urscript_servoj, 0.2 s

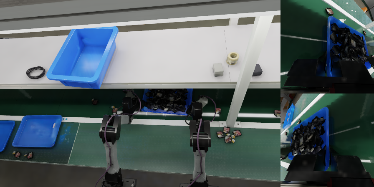R joints 1 122 58 40 -8 30, 526 -178 20, 90 16 -40, -7 -86 -51, 8. L joints -3 128 68 36 14 -26, 558 143 23, 88 -28 -38, -7 -87 49, 9. Camera -248 -185 1340, 54 22 -81, 12 -98 -18
servoj([0.0148, 2.1293, 1.0069, 0.7066, -0.1469, 0.5251]) # right
rq_move(230) # right
servoj([-0.0537, 2.2313, 1.1923, 0.6343, 0.2365, -0.4621]) # left
rq_move(228) # left

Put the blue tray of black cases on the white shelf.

servoj([0.0066, 2.0941, 1.0046, 0.6673, -0.1605, 0.5245]) # right
rq_move(255) # right
servoj([-0.0405, 2.1908, 1.1758, 0.5797, 0.2643, -0.4715]) # left
rq_move(255) # left
